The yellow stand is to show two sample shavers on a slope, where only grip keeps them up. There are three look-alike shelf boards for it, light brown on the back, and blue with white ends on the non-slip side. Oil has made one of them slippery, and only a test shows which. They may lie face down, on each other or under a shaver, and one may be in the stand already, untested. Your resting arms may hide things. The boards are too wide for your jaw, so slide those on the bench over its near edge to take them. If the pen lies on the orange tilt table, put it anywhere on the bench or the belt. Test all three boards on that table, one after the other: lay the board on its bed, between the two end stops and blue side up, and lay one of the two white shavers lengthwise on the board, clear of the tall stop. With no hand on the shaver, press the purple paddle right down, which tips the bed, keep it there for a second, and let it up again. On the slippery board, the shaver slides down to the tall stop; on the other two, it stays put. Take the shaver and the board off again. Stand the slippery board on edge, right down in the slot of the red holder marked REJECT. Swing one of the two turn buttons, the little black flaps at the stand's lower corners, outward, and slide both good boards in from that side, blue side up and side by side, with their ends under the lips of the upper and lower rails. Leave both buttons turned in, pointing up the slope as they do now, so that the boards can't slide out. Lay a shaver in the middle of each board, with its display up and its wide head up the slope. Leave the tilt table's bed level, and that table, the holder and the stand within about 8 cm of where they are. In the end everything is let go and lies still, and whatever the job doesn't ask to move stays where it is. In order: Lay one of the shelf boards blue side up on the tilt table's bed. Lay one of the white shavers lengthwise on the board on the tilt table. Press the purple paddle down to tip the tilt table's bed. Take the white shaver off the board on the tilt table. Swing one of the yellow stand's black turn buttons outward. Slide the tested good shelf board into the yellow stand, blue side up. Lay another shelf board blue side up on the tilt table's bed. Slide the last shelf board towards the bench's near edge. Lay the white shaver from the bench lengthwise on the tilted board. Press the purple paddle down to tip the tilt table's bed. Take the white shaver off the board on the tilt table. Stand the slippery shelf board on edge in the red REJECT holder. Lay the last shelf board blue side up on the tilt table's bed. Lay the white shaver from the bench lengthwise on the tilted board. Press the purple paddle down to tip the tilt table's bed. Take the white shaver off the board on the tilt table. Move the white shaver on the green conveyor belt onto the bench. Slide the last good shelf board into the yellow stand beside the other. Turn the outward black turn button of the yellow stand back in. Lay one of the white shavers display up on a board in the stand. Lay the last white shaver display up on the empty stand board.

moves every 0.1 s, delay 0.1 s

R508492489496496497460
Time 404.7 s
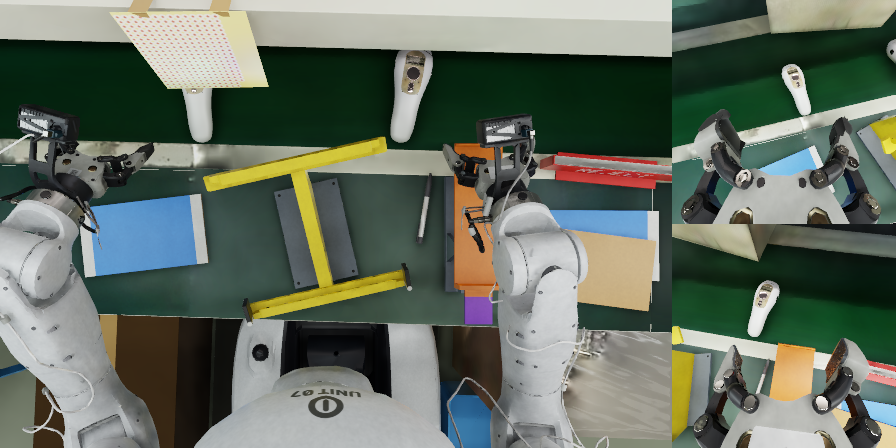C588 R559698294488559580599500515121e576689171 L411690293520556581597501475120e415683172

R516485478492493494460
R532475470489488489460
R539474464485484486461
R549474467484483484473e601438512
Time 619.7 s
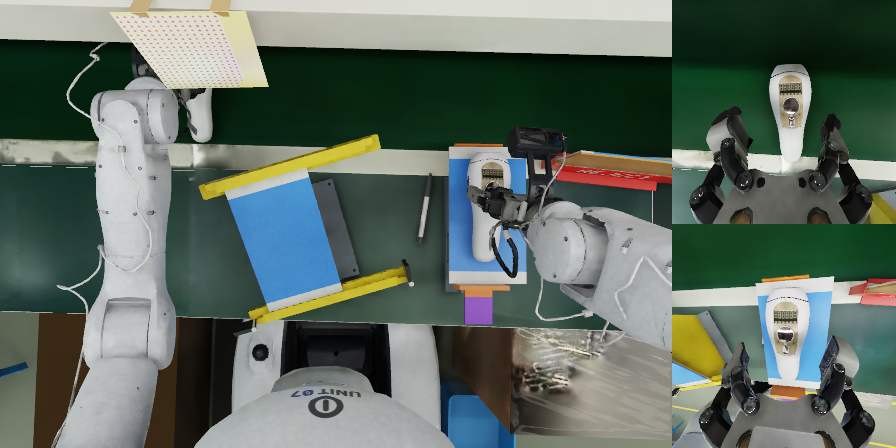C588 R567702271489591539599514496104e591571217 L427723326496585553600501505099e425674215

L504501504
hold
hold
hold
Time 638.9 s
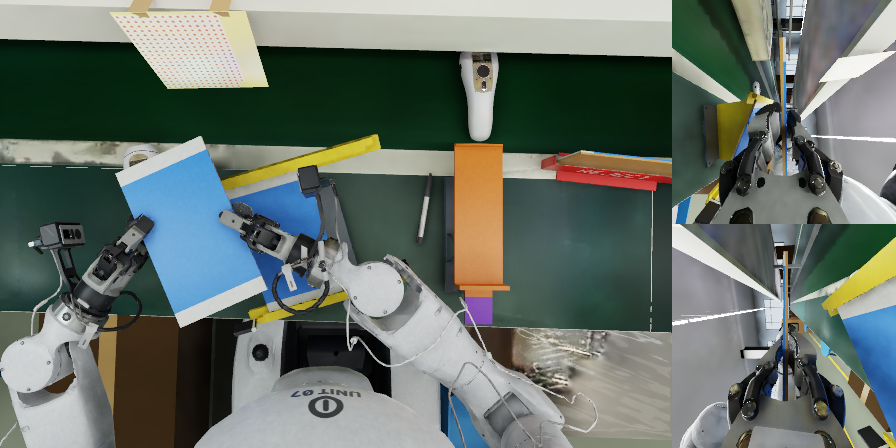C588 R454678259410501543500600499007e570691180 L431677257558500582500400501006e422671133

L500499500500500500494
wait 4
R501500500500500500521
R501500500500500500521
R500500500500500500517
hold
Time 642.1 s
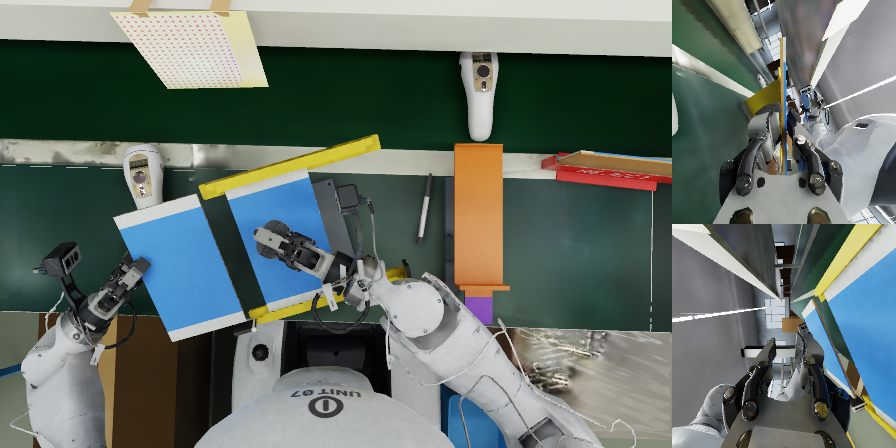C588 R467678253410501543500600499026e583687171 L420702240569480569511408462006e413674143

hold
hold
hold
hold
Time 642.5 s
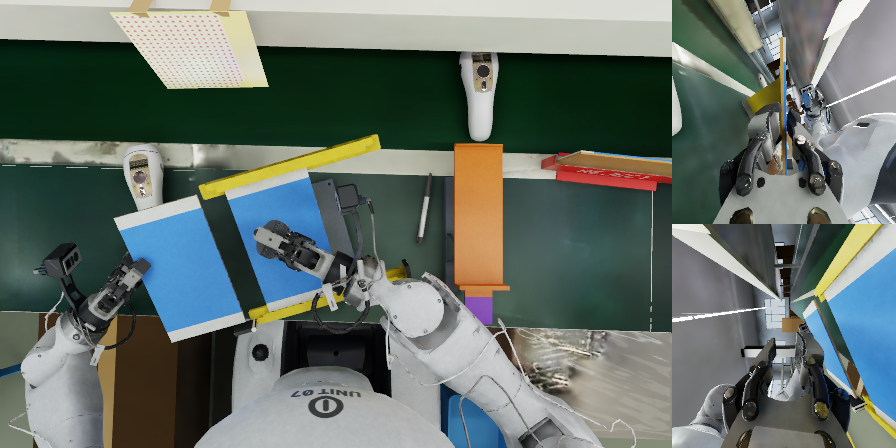C588 R467678253410501543500600499026e583687171 L420702240570480569512408462006e412673143

hold
R513502508498502494540
R527503516496505488540
R546502528495509482540
R556503534494510478540
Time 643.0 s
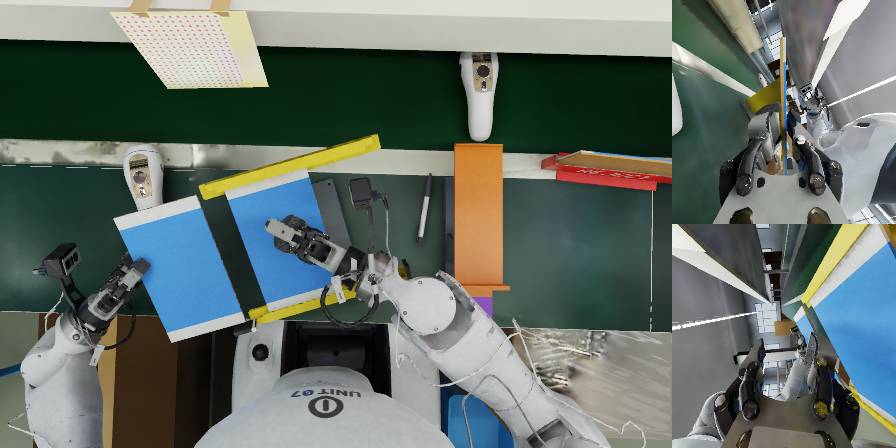C588 R475681257413515547513599493064e587686173 L420702240570481569512408462006e411673143

R561505539494509476530
R560505540495508476516
R559507541497505476500
R557508542498503477500
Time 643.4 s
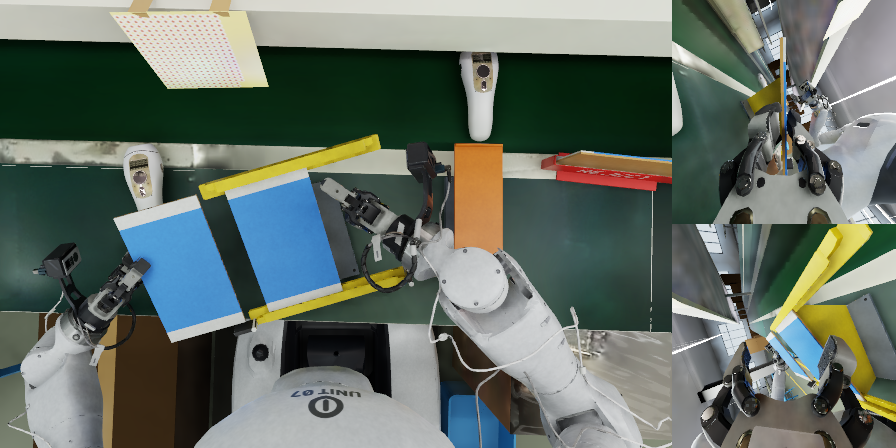C588 R500686271429548552544587479099e596680183 L420702240570481569512408462006e411673143

R558514546501501476500
R556516546505497475500
R554520546509494474500e530456532
R552522547512493474500
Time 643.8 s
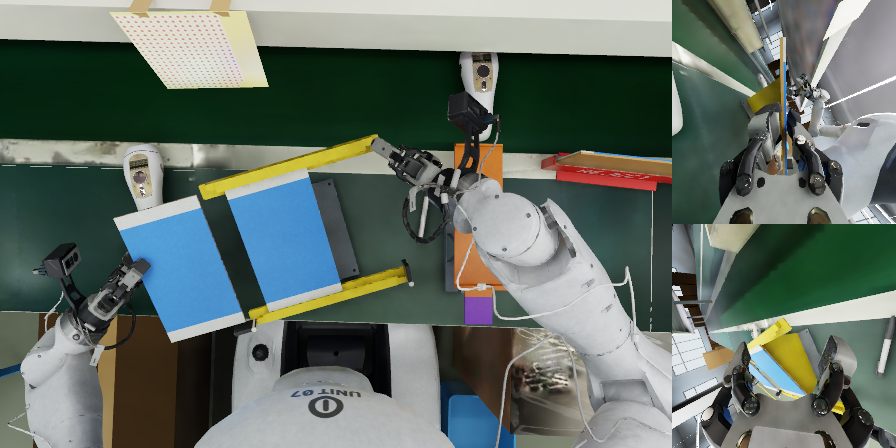C588 R523693288448567553571568483100e607668197 L420702240570481569512408462006e411673143

R551527546512493475500
R549529545511493476500
R548532544505494478500
R548533544501497481500
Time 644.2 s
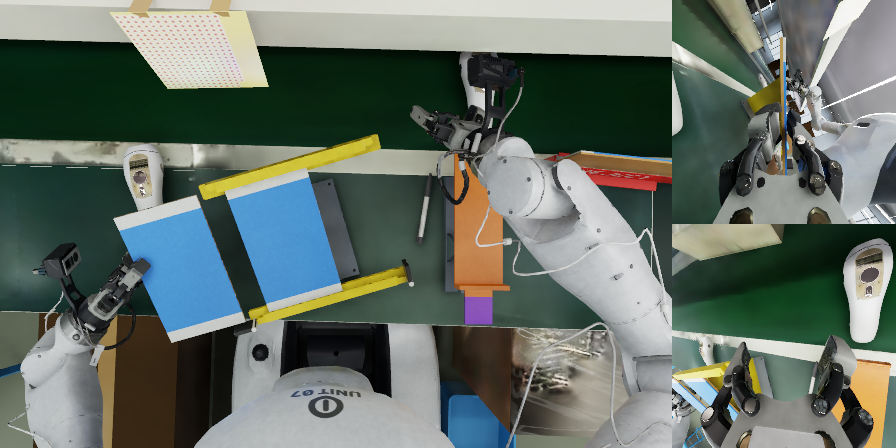C588 R543704306467573559591541501100e612657206 L420702240570481569512408462006e411673143

R545531543496499484500
R543532540490500486500
R535527536488499490500
R529524531488498493500
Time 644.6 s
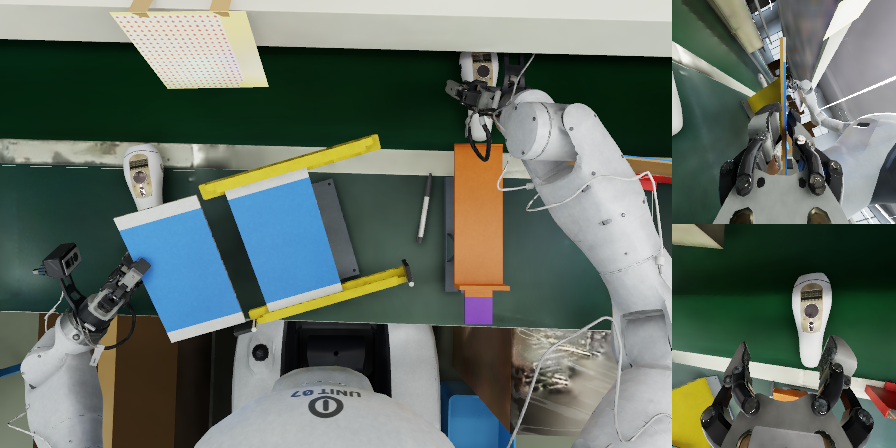C588 R562718321482584551598520501100e606654218 L420702240570481569512408462006e411673143

R520519523490499495500
R515515518492499496500
R506507510496499498500
R502501504
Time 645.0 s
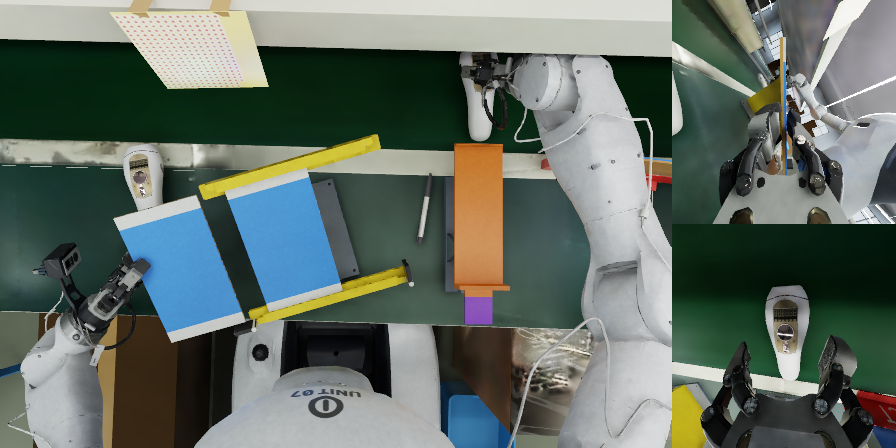C588 R570726329486591539599514502100e595652229 L420702240570481569512408462006e411673143

hold
R498500501
R498500501
R498500501
hold
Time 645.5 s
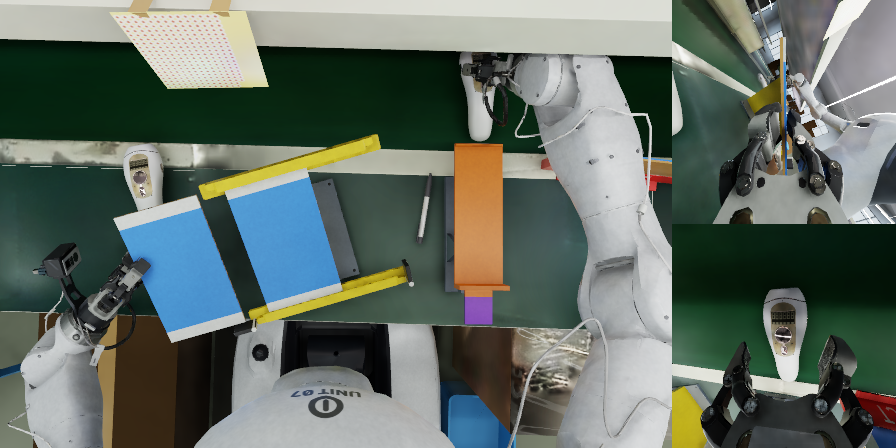C588 R571726330487591538599514501100e594651230 L420702240570481569512408462006e411673143

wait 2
L502500501501500498494
L505500501502501496494
L507500502501501497494
L507500503e491495499
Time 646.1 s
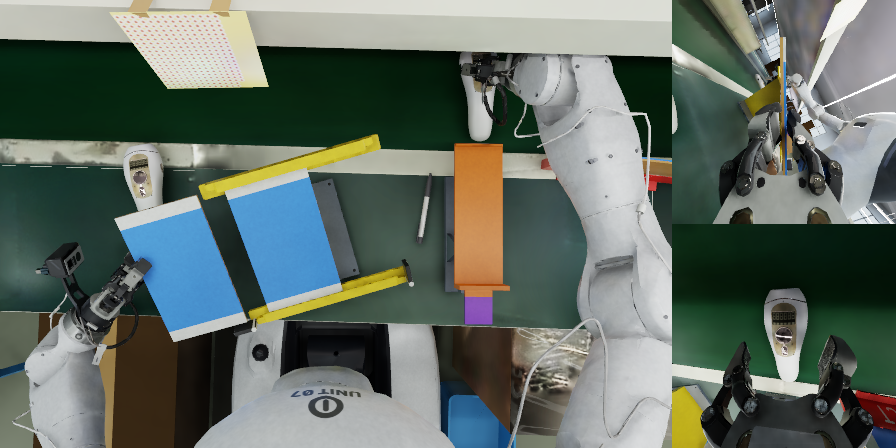C588 R570726330487591538599514501100e594651230 L421702240569478569509408461006e411673143

L506499502e490494498
L507500500
L507501501499500501494
L506500502499499503494
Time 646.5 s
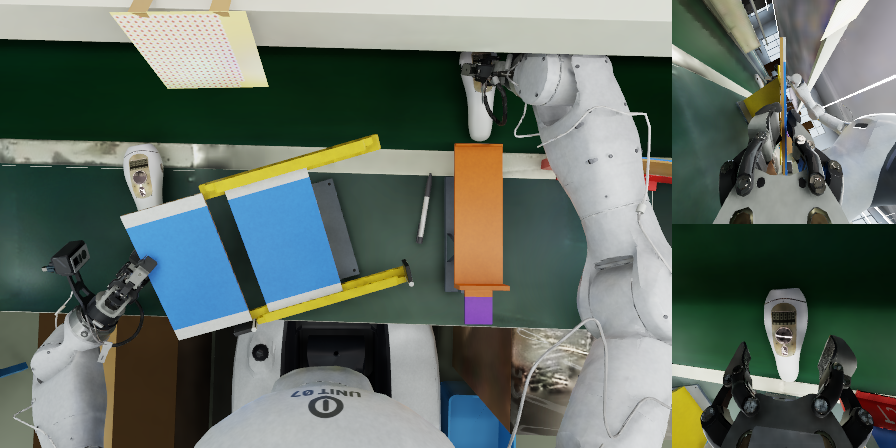C588 R570726330487591538599514501100e594651230 L423702241569478569509408462006e410672143

L505499501500499503494
L504499502500499503494
L506499502
L506498502
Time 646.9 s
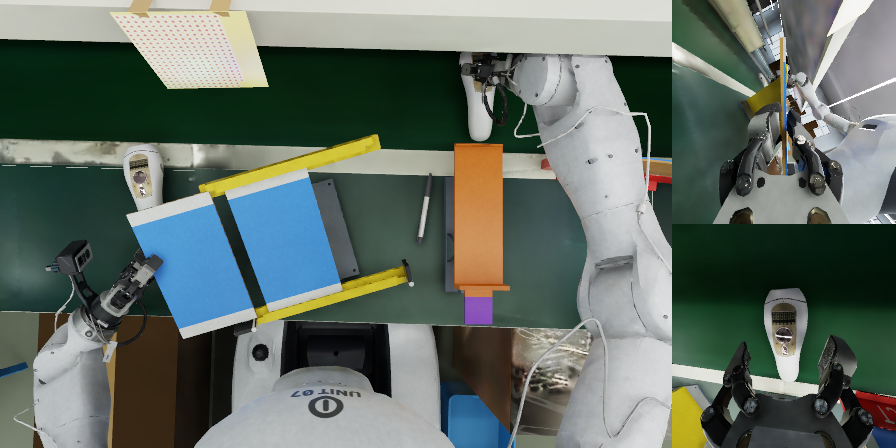C588 R570726330487591538599514501100e594651230 L425703242569482570513408463006e412672141

L507499502
L508499502
L509499503
L507499503
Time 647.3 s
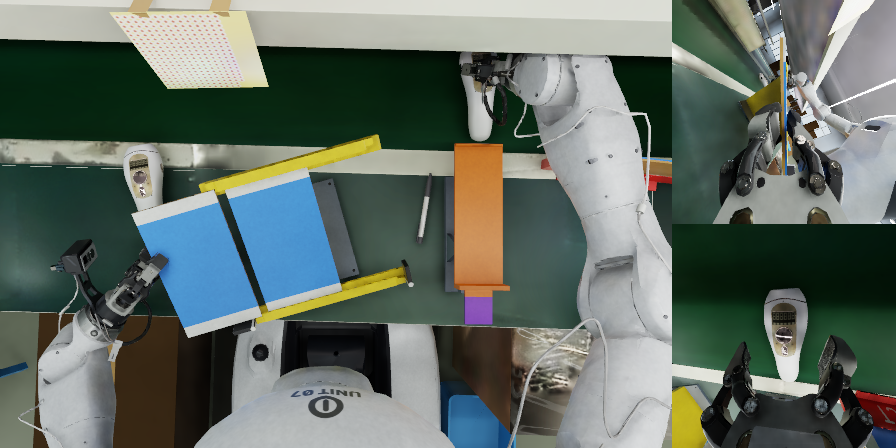C588 R570726330487591538599514501100e594651230 L427703242569482570514408463006e413673141

L507499503
L508499503500500499494
L508498503501501498494
L508498503
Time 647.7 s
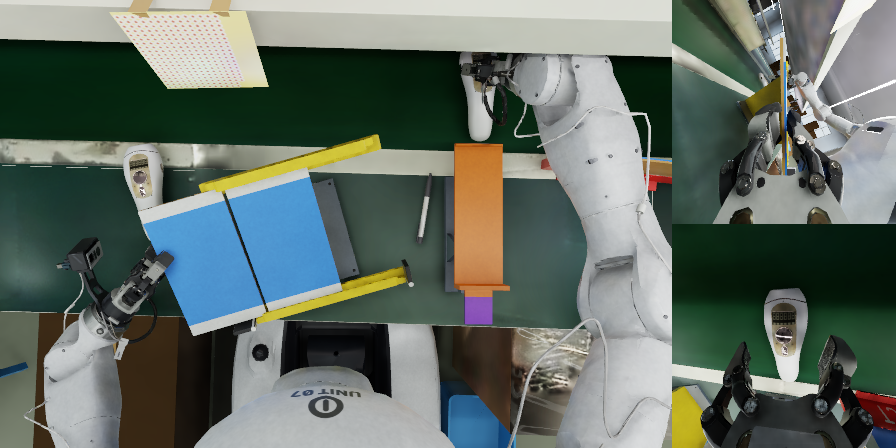C588 R570726330487591538599514501100e594651230 L430703243569482570513408463006e415674141

L508498503
L507498503
L508499502
L509499502
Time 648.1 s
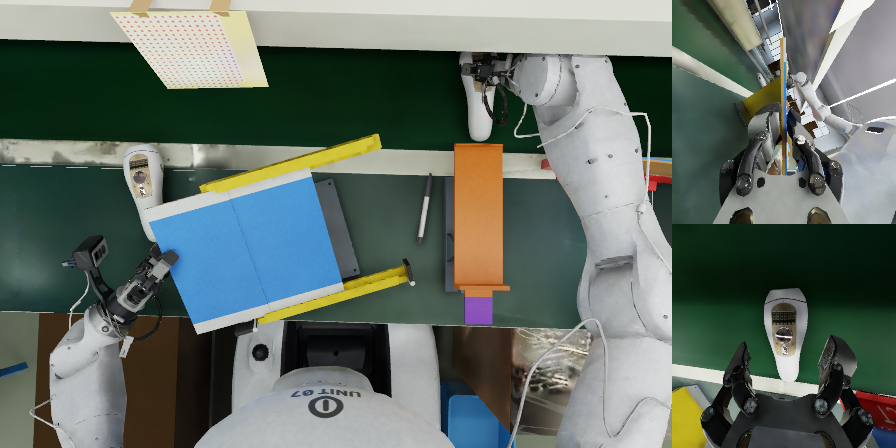C588 R570726330487591538599514501100e594651230 L432703244569481570512408462006e416674141

L508499502
L500500500500500500494
L500500500
hold
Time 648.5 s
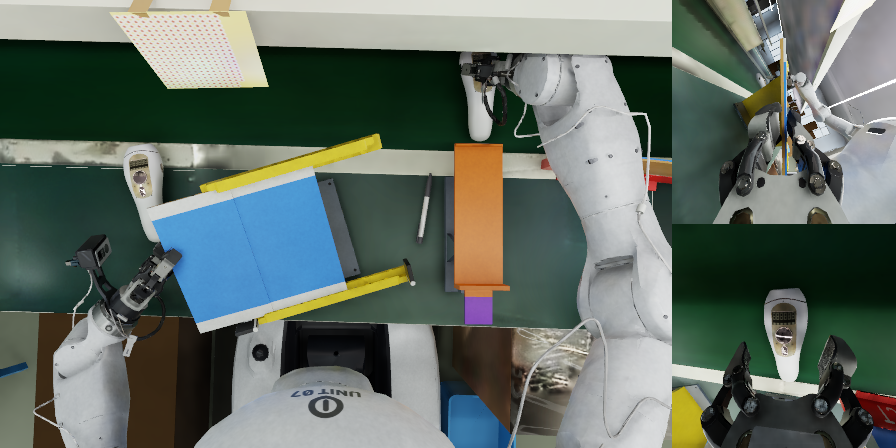C588 R570726330487591538599514501100e594651230 L433703244569480570512408462006e417674141

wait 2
L500499499
L499500498500499499494
L497500496501498499494
L497500496501497498494
L497500498
hold
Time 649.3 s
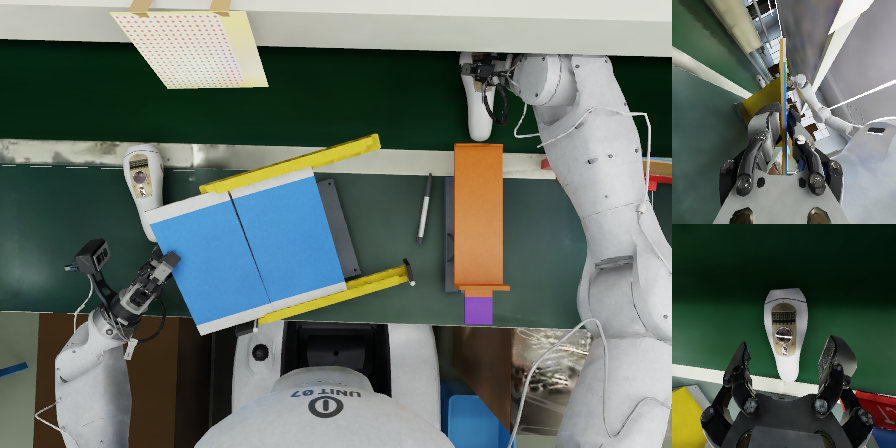C588 R570726330487591538599514501100e594651230 L432703243567479571512408462006e418674140

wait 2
L500499500
L502499501
L505499502
L507499503
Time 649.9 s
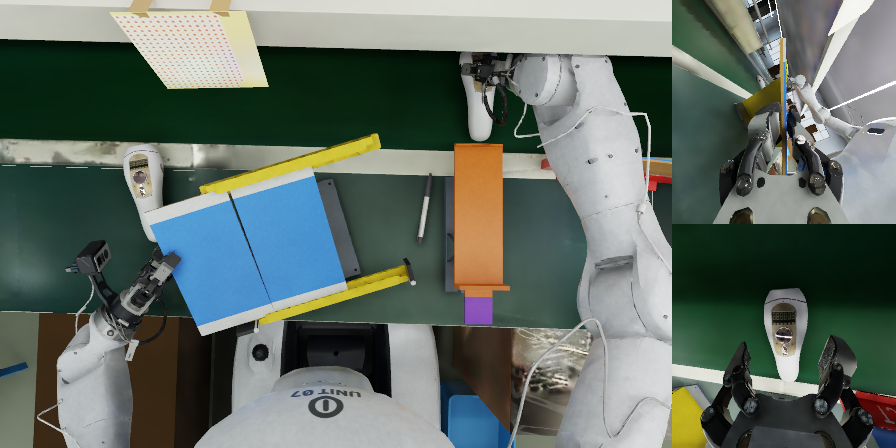C588 R570726330487591538599514501100e594651230 L433703243566479572512408462006e419674140

L505499502
L506500502
L508500502
L507500502
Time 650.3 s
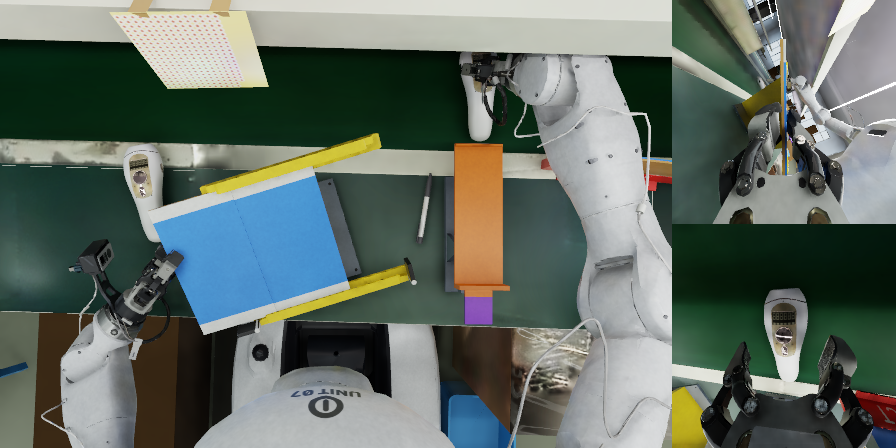C588 R570726330487591538599514501100e594651230 L434703244566479572512408462006e420675140

L508500502
L500500500500500500494
L500500500
hold
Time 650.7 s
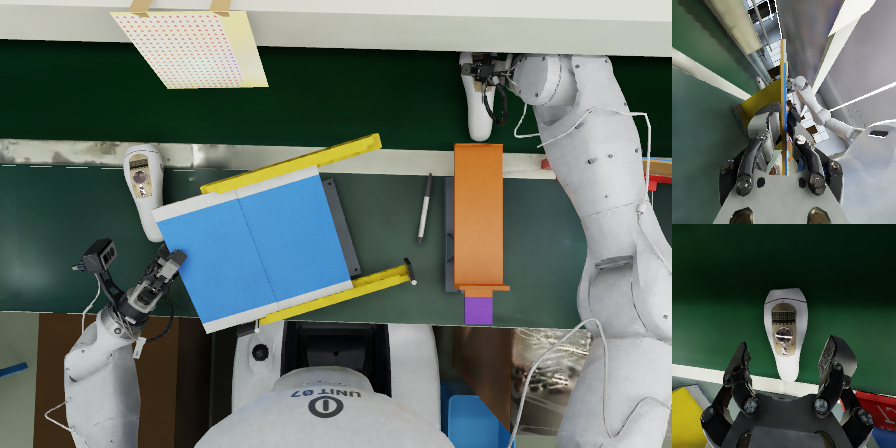C588 R570726330487591538599514501100e594651230 L435703244565478572512408462006e421675140

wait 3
L502500500501500501494
L504500501
L507500502
L507500502
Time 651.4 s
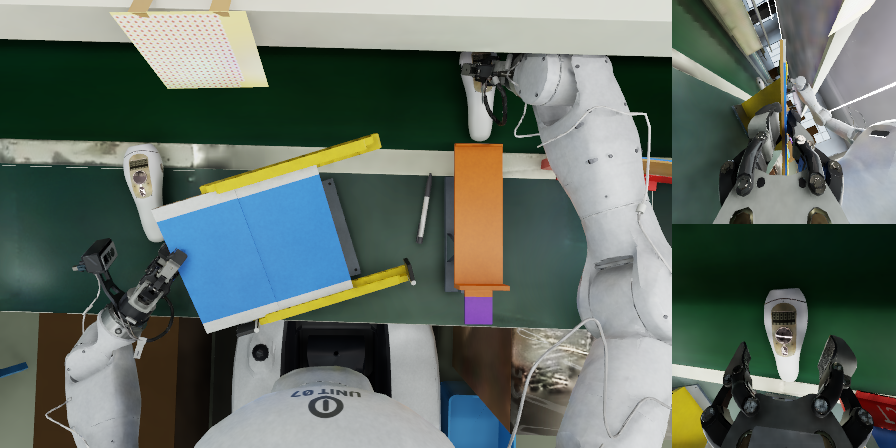C588 R570726330487591538599514501100e594651230 L435703244565478573512408462006e422675140

L507500502
L509501502
L508501501e510503501
L509501501e510503501
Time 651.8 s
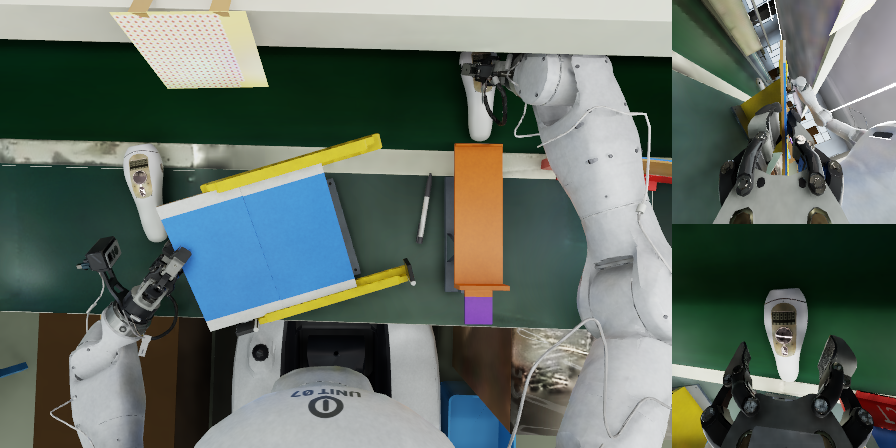C588 R570726330487591538599514501100e594651230 L437703245565478573512409462006e423676140

L508501501
L508501501
L500500500
L500500500
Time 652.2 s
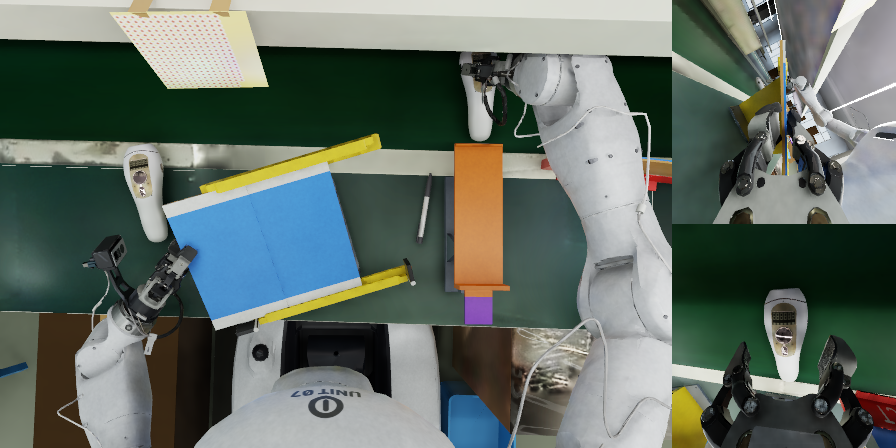C588 R570726330487591538599514501100e594651230 L439703246565478573512409461006e426676141

hold
hold
hold
L499501499500499500494
L498500498
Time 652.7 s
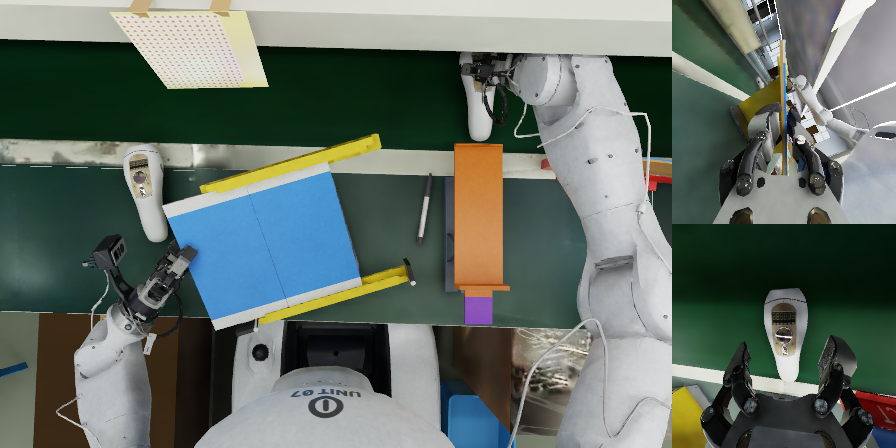C588 R570726330487591538599514501100e594651230 L439703246565478572512409461006e426676141

L497500497500498500494
L496500497
L497501498
L498500499
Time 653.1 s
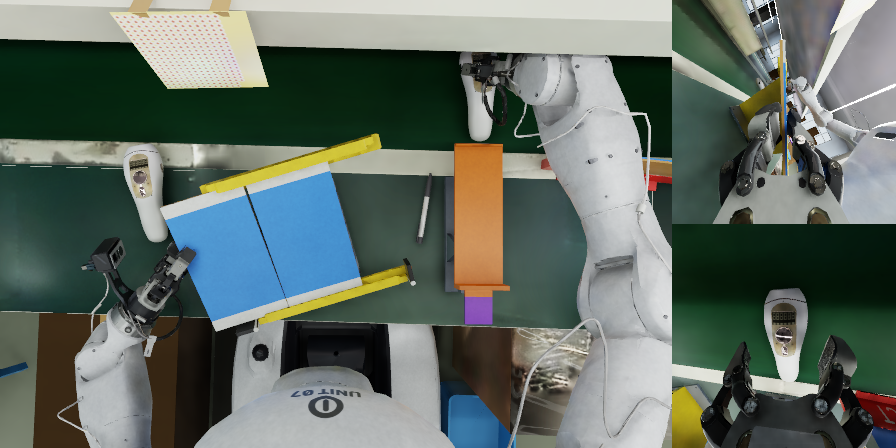C588 R570726330487591538599514501100e594651230 L439703245564478573513409462006e426676140

L498500499
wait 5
L501500501
L503500501
L506500502
L500500500
L500500500
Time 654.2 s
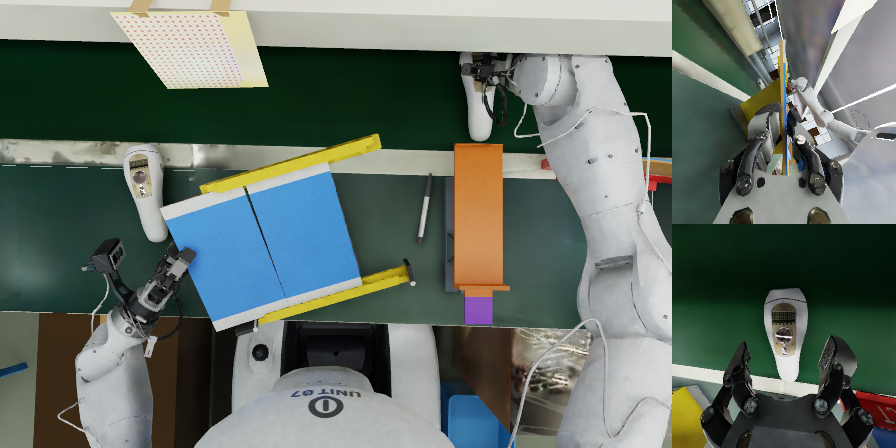C588 R570726330487591538599514501100e594651230 L439703245564478574513409462006e427676140

hold
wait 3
L501500501500501500494
L500500501
L500500502500502501494
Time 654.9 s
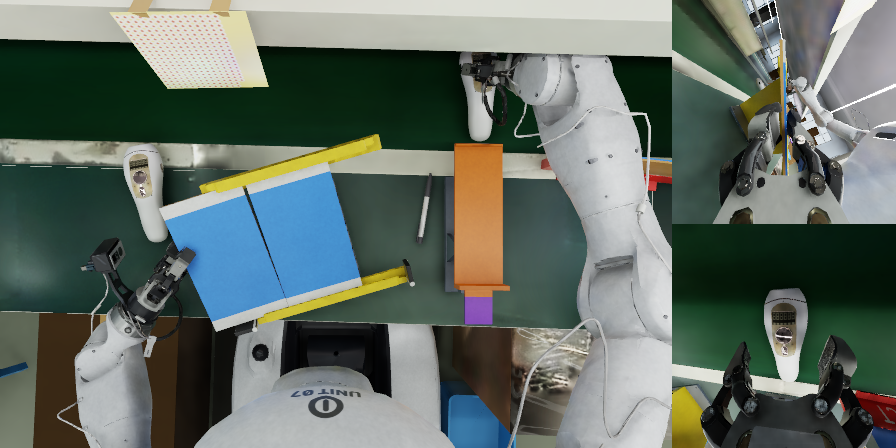C588 R570726330487591538599514501100e594651230 L439703245564478574513409462006e426676140

L499500501
hold
hold
hold
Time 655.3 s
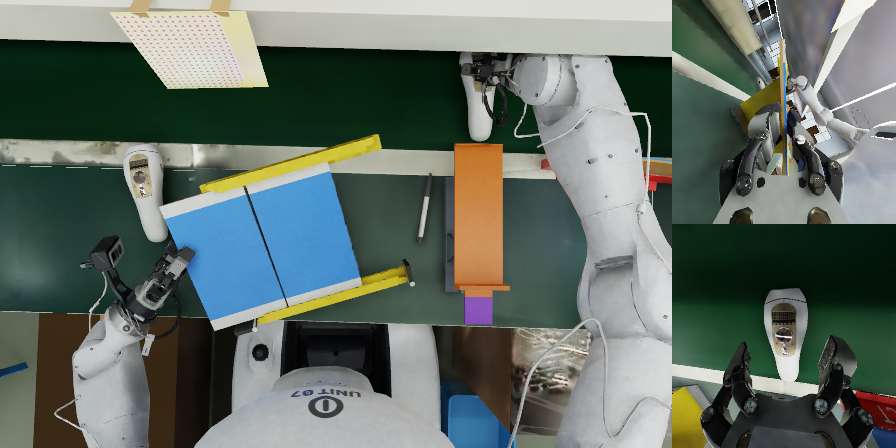C588 R570726330487591538599514501100e594651230 L438703246565479573513409461006e426676140

L502500500
L504500501
L506500502
L507499502
L505499501
L506499501
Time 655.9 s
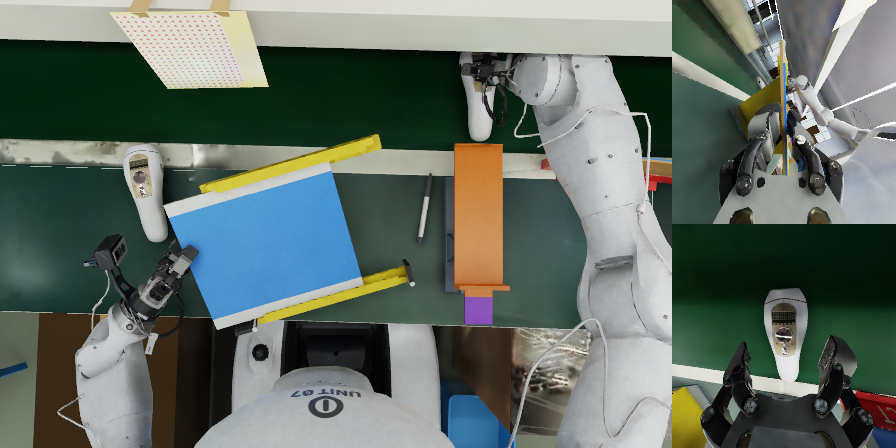C588 R570726330487591538599514501100e594651230 L440703246565479573513409462006e427677141

L507500502
L506500501
L506500501
L507500502
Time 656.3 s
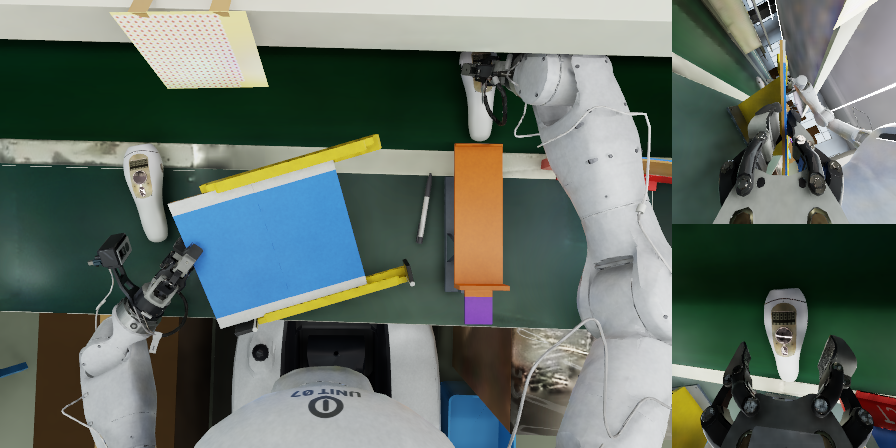C588 R570726330487591538599514501100e594651230 L442703247565479573513409462006e428677141

L506500502
L504499501
L502499500
hold
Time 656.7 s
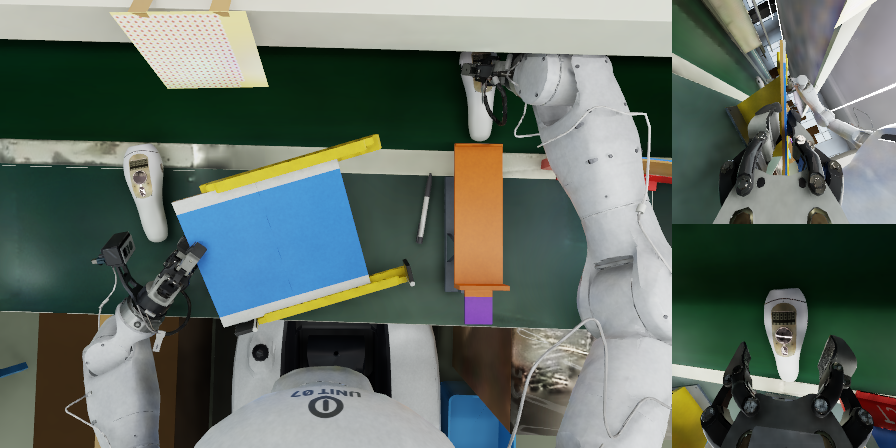C588 R570726330487591538599514501100e594651230 L443703247565479573513409462006e429677141

hold
L503500500
L505500501501501499494
L507500501
L508500502
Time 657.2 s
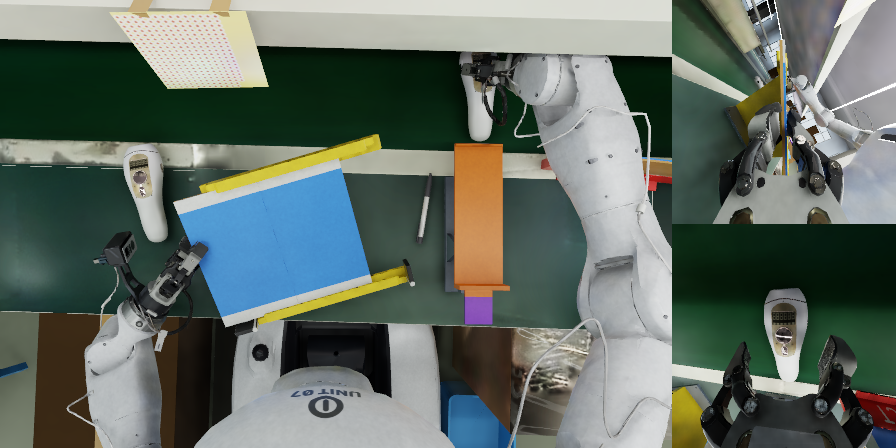C588 R570726330487591538599514501100e594651230 L444703247565478572512409461006e429677141

L506500501
L500500500
L500500500
hold
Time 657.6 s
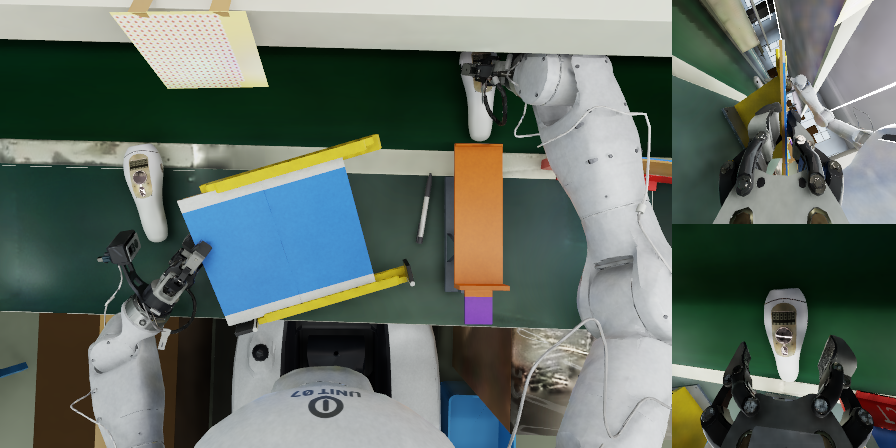C588 R570726330487591538599514501100e594651230 L445703248566478572512409461006e430678142

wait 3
L501499500
L504499501
L506500502
L506500502
L507500502
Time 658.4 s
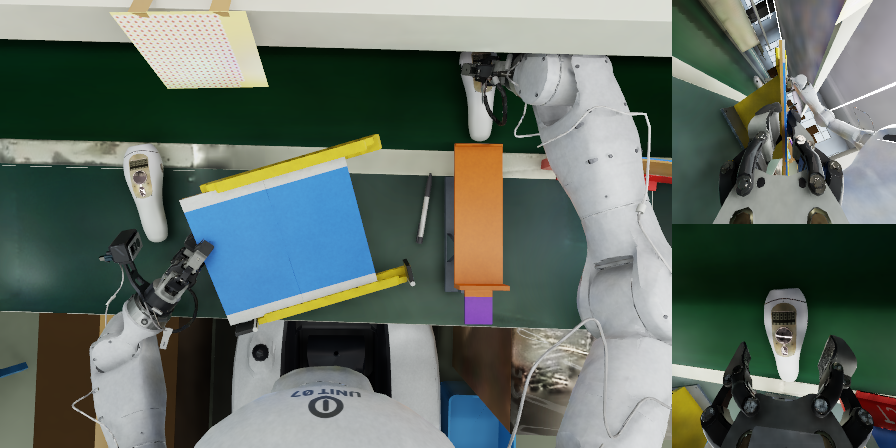C588 R570726330487591538599514501100e594651230 L447703248566478572512409461006e431678142

L507500502e511501501
L506500502e511501501
L506499502
L506500502
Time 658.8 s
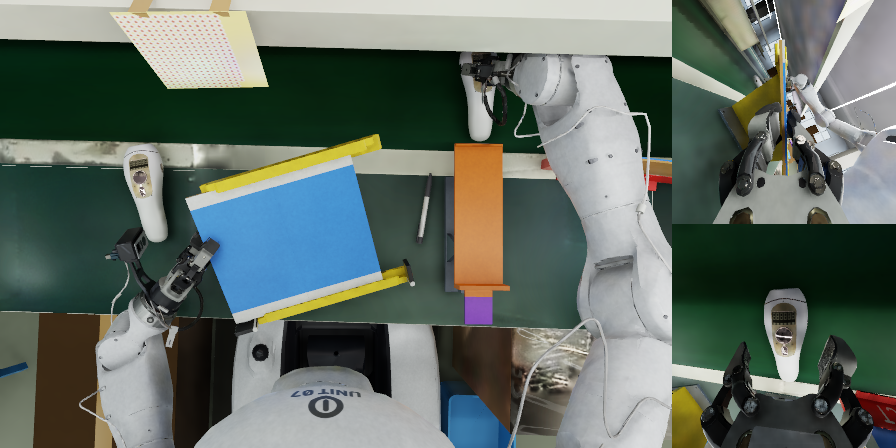C588 R570726330487591538599514501100e594651230 L449703249566478572512409461006e434678142

L506500501
L504500501
L502500500
hold
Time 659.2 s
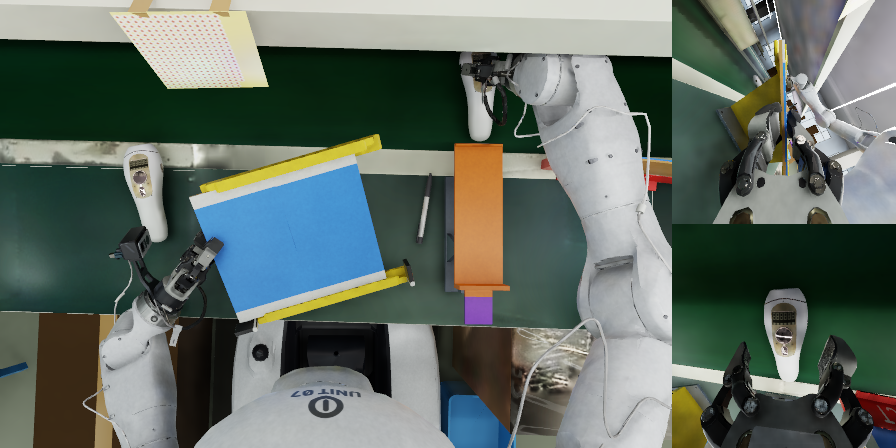C588 R570726330487591538599514501100e594651230 L450703249566478572512409461006e435679143

hold
L503500501
L505500501
L507500502
L507500502
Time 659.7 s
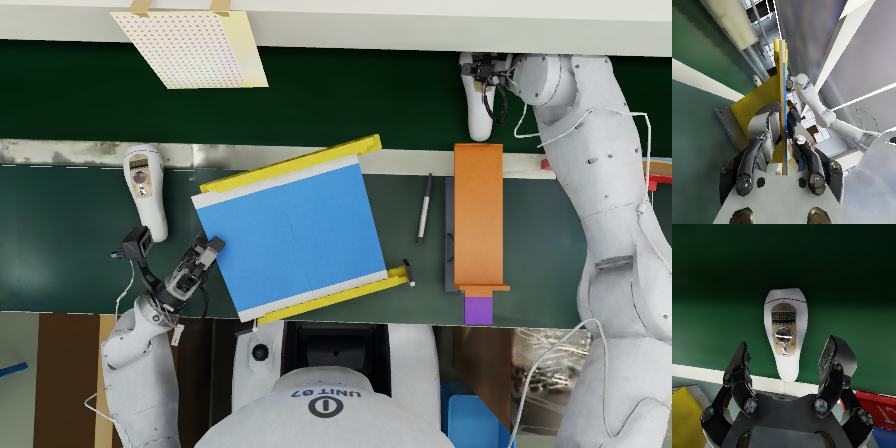C588 R570726330487591538599514501100e594651230 L452703250566478572512409461006e436679143

L506500501
L506499501
L507499502
L506500502
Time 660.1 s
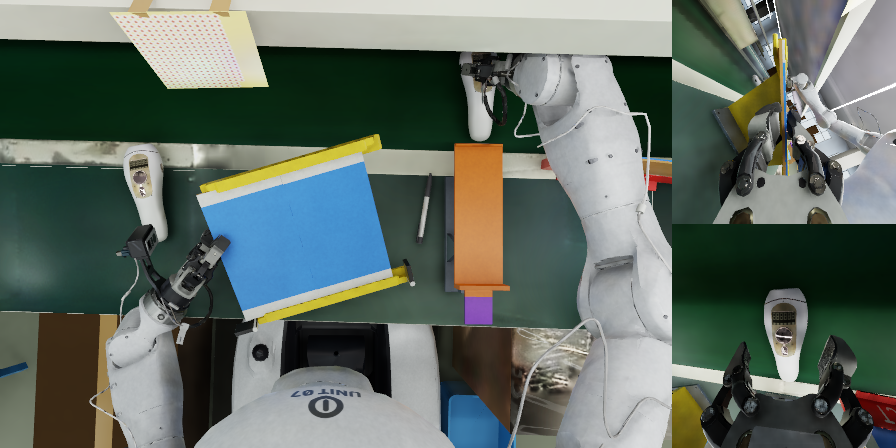C588 R570726330487591538599514501100e594651230 L454703250566478572512409461006e438679143

L500500500
L500500500
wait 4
L501501500
L503500501
L506500502
